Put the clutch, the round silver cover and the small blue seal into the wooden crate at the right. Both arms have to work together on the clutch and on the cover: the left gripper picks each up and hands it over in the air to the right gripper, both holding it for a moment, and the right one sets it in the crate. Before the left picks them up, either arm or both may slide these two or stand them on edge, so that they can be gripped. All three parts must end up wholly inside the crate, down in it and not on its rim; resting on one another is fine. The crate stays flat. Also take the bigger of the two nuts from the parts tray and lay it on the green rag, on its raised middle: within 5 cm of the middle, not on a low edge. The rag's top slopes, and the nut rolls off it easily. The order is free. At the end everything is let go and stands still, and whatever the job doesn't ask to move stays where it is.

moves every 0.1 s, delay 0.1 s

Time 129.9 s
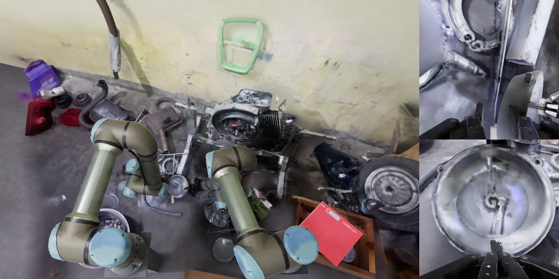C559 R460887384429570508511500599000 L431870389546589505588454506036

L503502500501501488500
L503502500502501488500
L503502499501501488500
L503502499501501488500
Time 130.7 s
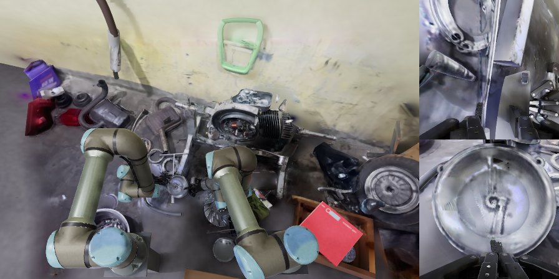C559 R460887384429570508511500599000 L432871389569572508572430502036

L503503499502501489500
L503503499501501488500
L503503498501502488500
L503502498501502488500
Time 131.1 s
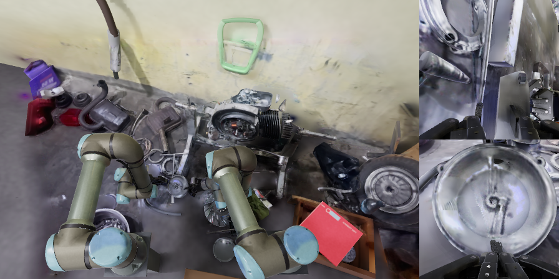C559 R460887384429570508511500599000 L433872390579561509561421499036

L503502498501502489500
L503502498501501489500
L503502498501501489500
L503502498501501489500
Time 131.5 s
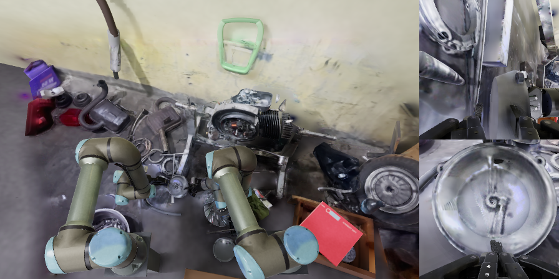C559 R460887384429570508511500599000 L434872390587549509549413496036

L502502498500502489500
L502502498500502489500
L502502499501502489500
L502502499501502489500
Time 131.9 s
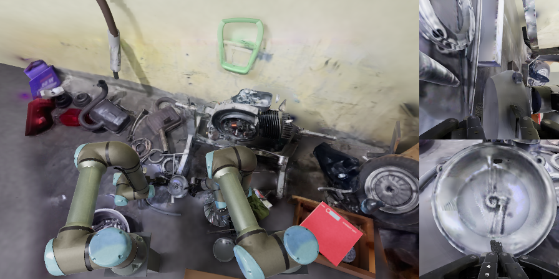C559 R460887384429570508511500599000 L435872390593536508537407494036

L502502499501502489500
L502502499500502493500
L501501499500501497500
hold
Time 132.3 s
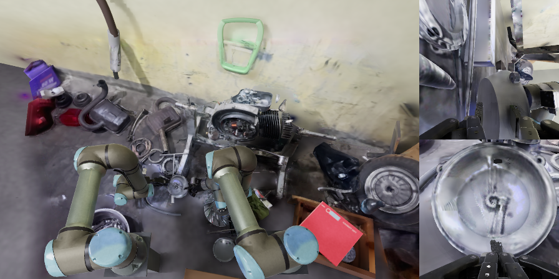C559 R460887384429570508511500599000 L435872390597525507525404491036

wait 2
L500500499
L500499500499500499500
L500497500
L501496500
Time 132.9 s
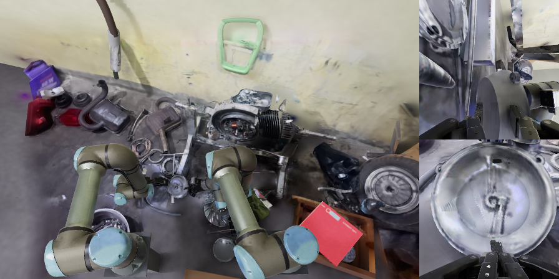C559 R460887384429570508511500599000 L435872389597524506525403492036

L502495500
L503494501
L504493501501500501508
L505492501501500501508
